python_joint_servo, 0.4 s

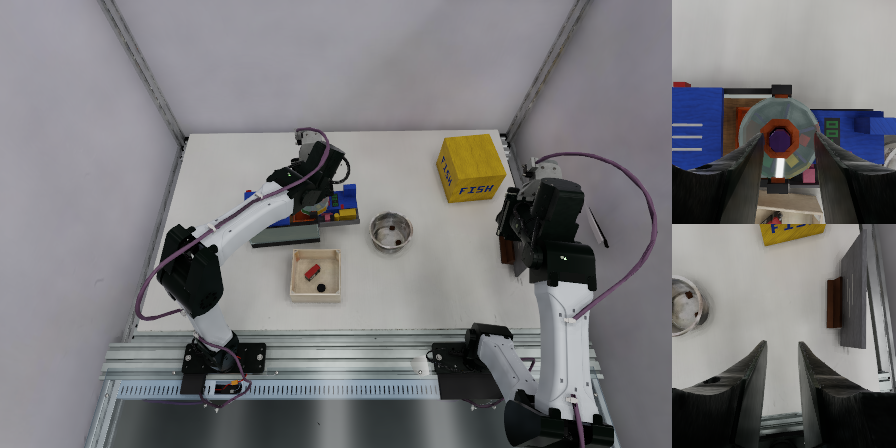R joints -8 48 64 -51 0 0, 238 -337 289, 82 -10 -56, -13 -99 0, 23. L joints -39 100 85 -34 -33 -34, 393 84 203, 78 6 -63, 11 -99 4, 38. Camera -177 15 966, 51 2 -86, 0 -100 -2
right.servo_j([-0.137, 0.839, 1.123, -0.890, -0.008, 0.001])
right.gripper.move(0.023)
left.servo_j([-0.689, 1.742, 1.486, -0.597, -0.571, -0.596])
left.gripper.move(0.038)

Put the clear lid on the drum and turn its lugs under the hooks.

right.gripper.move(0.024)
left.servo_j([-0.683, 1.756, 1.449, -0.584, -0.569, -0.575])
